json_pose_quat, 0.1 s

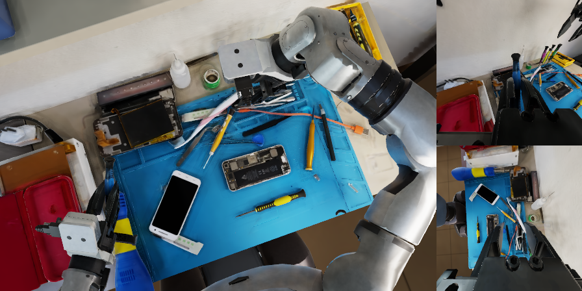R 311 -101 203, 0 53 -85, 100 -8 -5, 36. L 238 135 172, 84 -46 -28, -47 -88 4, 12. Camera 131 -5 867, 16 -6 -99, -32 -95 0
{"right": {"position": [0.311, -0.101, 0.203], "rotation": [0.204, -0.712, -0.645, -0.187], "gripper": 0.036}, "left": {"position": [0.238, 0.135, 0.172], "rotation": [0.162, 0.780, -0.182, 0.576], "gripper": 0.012}}

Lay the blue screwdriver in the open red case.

{"right": {"position": [0.321, -0.110, 0.198], "rotation": [0.176, -0.731, -0.638, -0.166]}, "left": {"position": [0.238, 0.155, 0.168], "rotation": [0.147, 0.808, -0.150, 0.550], "gripper": 0.000}}
